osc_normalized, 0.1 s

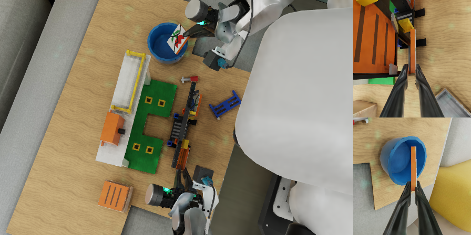R 290 -197 127, 66 17 -74, 72 14 68, 6. L 205 81 74, 32 -68 -66, -93 -10 -36, 11. Camera 202 130 955, 6 -17 -98, -94 -34 0

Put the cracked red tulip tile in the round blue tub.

[0.004, 0.003, -0.010, 0.000, 0.000, 0.000, 1.00, 0.000, 0.000, 0.000, 0.000, 0.000, 0.000, 0.42]
